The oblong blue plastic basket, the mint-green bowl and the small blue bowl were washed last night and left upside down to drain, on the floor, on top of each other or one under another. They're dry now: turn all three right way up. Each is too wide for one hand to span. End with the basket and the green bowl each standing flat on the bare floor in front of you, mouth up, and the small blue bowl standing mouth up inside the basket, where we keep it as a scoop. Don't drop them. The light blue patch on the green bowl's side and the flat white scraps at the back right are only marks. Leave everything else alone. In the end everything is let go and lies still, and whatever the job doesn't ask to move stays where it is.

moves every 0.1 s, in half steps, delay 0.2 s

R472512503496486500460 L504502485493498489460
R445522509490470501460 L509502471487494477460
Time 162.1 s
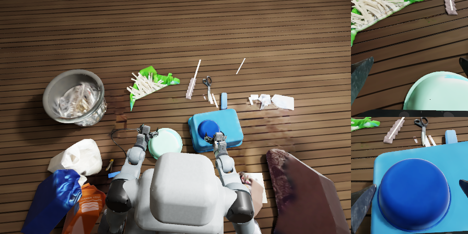C568 R568815353495558582600500506102e590758204 L461813361517557580598501479101e429761212

R439528511488464501460 L504502465485492474466e484484484
R443528515488466499460 L502506464485494474486e470482485
R445530513488466499460e563494575 L494512462483494478500
R445528514488464499460e564492583 L495514460481492476500
R451532514487464495468 L496512462481490476500e480484486
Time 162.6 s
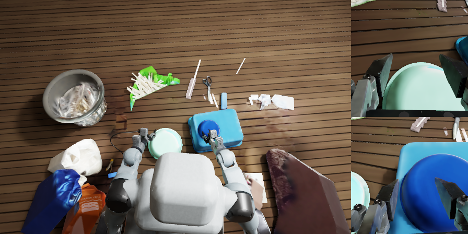C568 R554820355474564572595503532040e599759215 L462815354526563574596478485059e427759209

R451530514489466495482 L494514462481490478500e467480490
R453530514489466495500 L489520459480492482500
R455532515489466493500e534488599 L489522459480490480500
R458530517489466493500e530484605 L485522459480488480500e484484488
R461532515489464491500 L485526457480488482500e455474493
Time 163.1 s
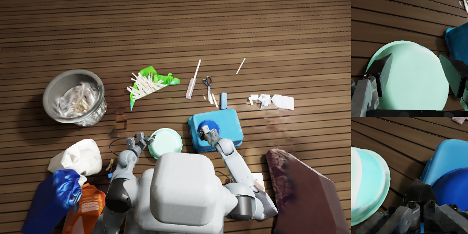C568 R540827358455571553580506560000e610758236 L462819343534569564590457498059e424756206

R464532516491464491500 L481530456478490484500
R464532518491466491500 L485532455476490485500
R462530519491466491500 L479534456476488487500e458474499
R462530519493466489500 L479534454476488487500e459474497
R466532520493466489500 L478538450477488489500
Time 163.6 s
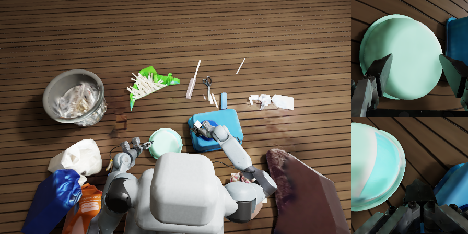C568 R528834361446579530557508582000e612755261 L459825333541574554580443518059e418751204

R466532518493466489500e470478600 L476538452477486489500
R476530521495468489500e466476591 L477538456479486490500e470478500
R482526518497472488500 L475536461481490494500e462476504
R487522514497480492500 L482530466483492494500
R491516509497484494500 L487524473487494495500
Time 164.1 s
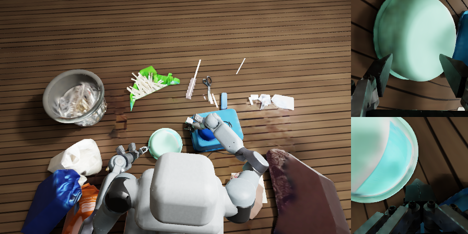C568 R519841365447584509530508595000e604751284 L454833322543579544570440538059e411746203

R497514508499488494500 L486520482492494497500e459476511
R495510509499490494500 L488516483492494499500e446468516
R496510504500492496500 L490516481492498499500
R497508506500494498500 L496514484494498499500
R498508504498494496500 L492512487496498498500e462476517
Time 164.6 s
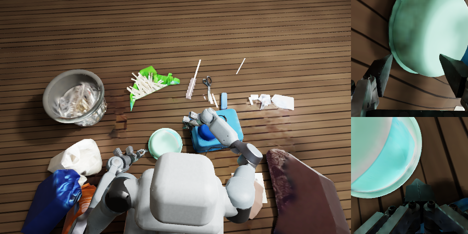C568 R516844367451587502518509598000e598749293 L451838317544581539566442547059e403741205

R496506504500492496500 L495510489496496498500e450468524
R495504507500492498500 L492514483494498499500
R500506502 L500510486
L497506494e476484517
Le476484517
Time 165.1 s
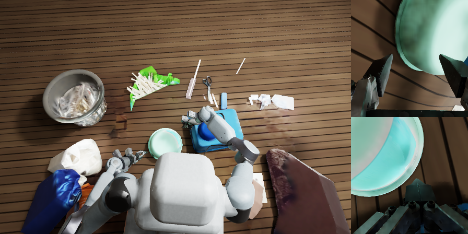C568 R515846368452588498512509599000e595748297 L449841314544582537564443551059e396736208

L500502496
L504500496
hold
hold
hold
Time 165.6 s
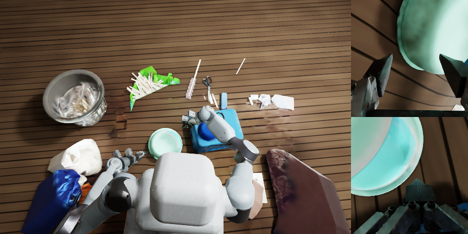C568 R515846368453588498512509599000e594748297 L449841313544582536563443552059e394735210

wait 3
R496528500500498500500 L506530499500498500500
R492558499500496500500 L510560497500496500500
R496550496 L507550493e496512521
R502554496 L505548495498496500500e493510525
R500564498500498498500 L508560499
R497550492 L509548493500498498500
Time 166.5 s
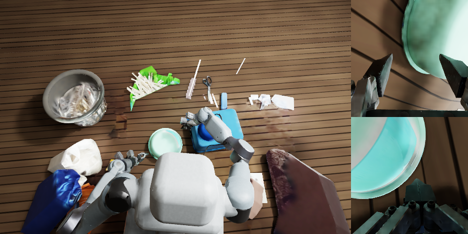C568 R514854368452588497510509599000e588749299 L450849313544582538562442553059e395738212

R501554492 L504550500
R500566496 L503562508
R499550490 L504548504e507522525
R505538489 L502534504e499514522
R501534494 L505530507
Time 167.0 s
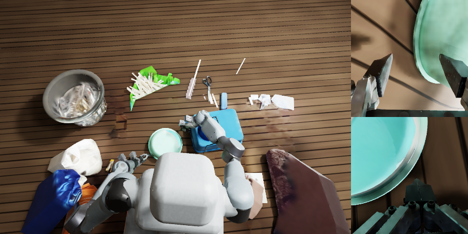C568 R511867367453588496508509599000e578752301 L453862313544581538561442553059e398744216

R491524489 L509524507
R492514487 L511512509
R492506487 L512504513
R486502487 L512502513
R484502486 L514498513
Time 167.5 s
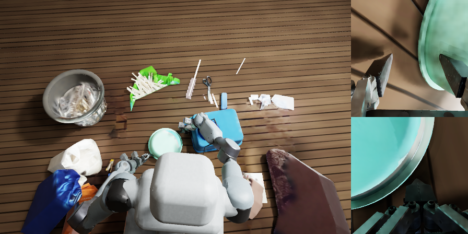C568 R510873366453588496509509599000e573753301 L454867315544581538561442554059e399748220

R484502484 L516496514
R490502485 L516486514e491498511
R493502489 L516476512504500496500e487492508
R491502489 L520462518513500486500
R491502489e504496504 L524454519520500478500
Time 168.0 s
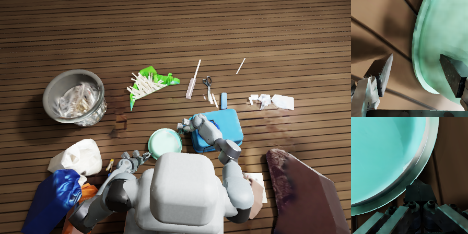C568 R509873364454589497510508599000e575754299 L456867317543582538562443554059e399748221

R488500487e505494505 L525450523523500475500
R486500487 L525448523523500475500
R482498488 L527448525521500475500
R480498486 L525448525521500475500
R478498486 L527452525521500475500
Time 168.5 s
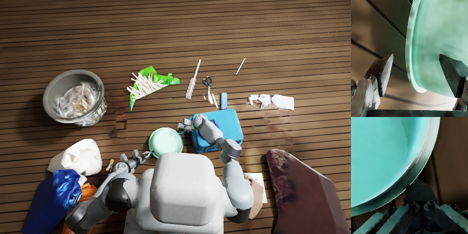C568 R511873365455589498510508599000e576753300 L461856321557566550549425543058e397746219

R478498486 L527460523520500478500
R480498488 L525468521518500480500
R480498488 L525472521518500480500
R480498488 L511486509511500489460
R483498490 L498498496502500498460
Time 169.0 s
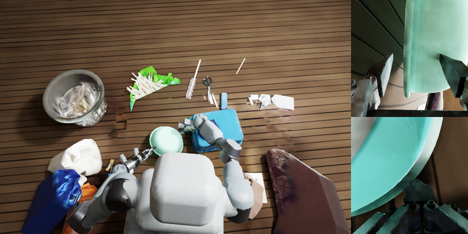C568 R511873365455589498510508599000e576753300 L467844327568542560532409528058e398747220

R480498488 L497500494498500500460e489492505
R483498490 L504500498498500500469e491494507
R485498492 L508500499500502500481
R485498492 L510498501500502500491
R487498493 L510496501500502500491
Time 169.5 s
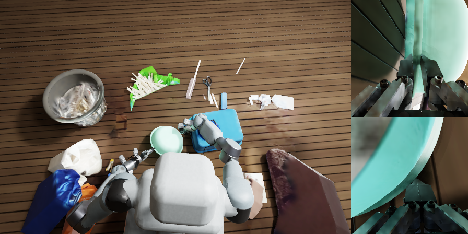C568 R511873365454589497510508599000e575753300 L466843326569539562529408526010e398747221

R489498495 L510496501502502498491
R502484502 L510486501
R515470508 L508476501
R524448513 L506462503
R530436517e571472502 L500460504
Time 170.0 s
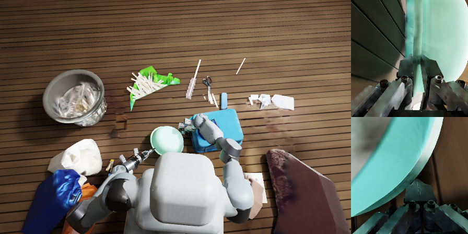C568 R511872364454589496509509599000e577752301 L467842326569539561529408525010e397746221

R530442517e563474501 L500466504
R526442513 L500480502
R521434508 L500492502
R524428513 L498498502
R518448512 L498498504
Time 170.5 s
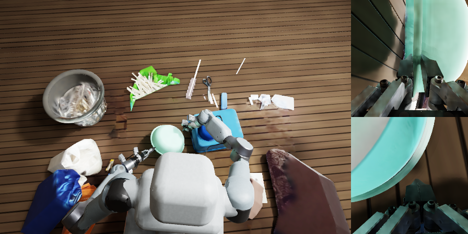C568 R517858366453588495509510599000e589747300 L468836326570538561529408525010e395743219

R509456507 L496498502
R511460505 L496498502
R511460509 L498498504
R509466509 L498498502
R509474507
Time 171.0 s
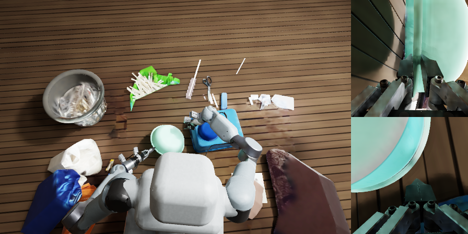C568 R520846367453588495509510599000e598743299 L467836326570538561529408525010e395743219

R511478509
R511482507
R511482507
R509484507
R509482509
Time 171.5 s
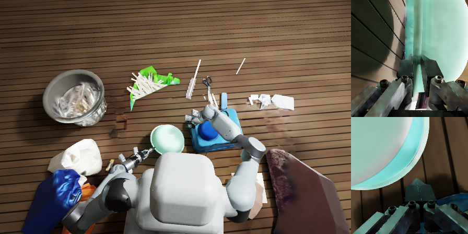C568 R521841367453588495508510599000e601741299 L467836326570538561529408525010e395743219

R509486507
R509492507
R509498505 Le493494505
R509500505 Le493494505
R509500505
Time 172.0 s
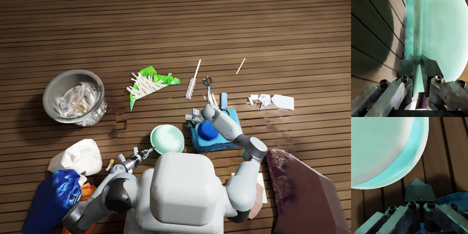C568 R521838367453588496508509599000e602740299 L467836327569538561529408525010e395743219

R507498505 L504500498
R502498504
hold
hold
hold
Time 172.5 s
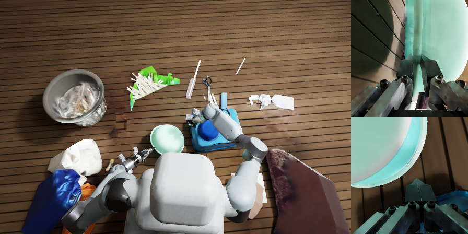C568 R522838368453588496509509599000e603740299 L467836327569538561529408525010e394743220

hold
L497488529496490504491
L493478557493482507491
L498468555498486504491
L498470553498486504491
L493474561493482505491
L496464569495480505491
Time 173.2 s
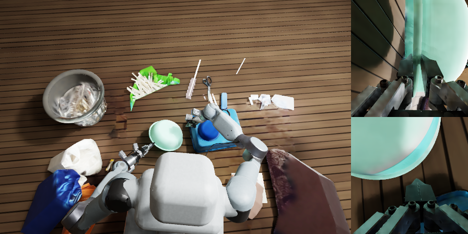C568 R522838368453588496509509599000e603740299 L466833335561544566530410532010e395743219

L496460571496480504491
L496464569495480505491
L494464569496482504491
L496462569496482504491e534536514
L494466569493480505491e541542519
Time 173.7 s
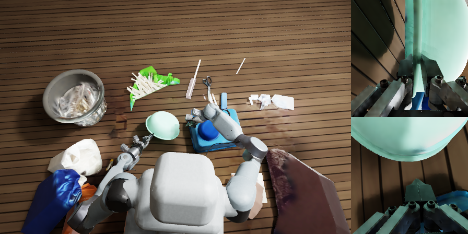C568 R522838368453588496509509599000e603740299 L464827351546552572528414543010e400748220

L494464571494480503491
L493460573496482502491
L492464571494480503491
L496464569494482503491
L500466566494482503491
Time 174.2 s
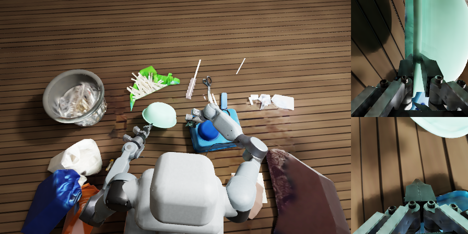C568 R522838368453588496509509599000e603740299 L461820367531559575523419554010e408758227

L496466569492480503491
L500474548496488500491
L501484524506512517491
L496502502508530537491
L498504500512542551491e448474524
